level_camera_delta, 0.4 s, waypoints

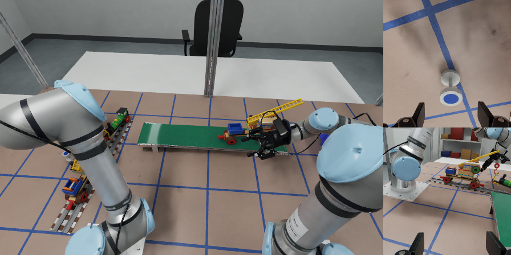R 235 675 500, -94 31 -16, -19 -8 98, 72. L -620 803 610, -19 88 -43, 92 1 -38, 66. Camera 897, 1 74 67, 100 -1 0

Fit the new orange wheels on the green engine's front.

R500500500500500500499 L492543478500501499490
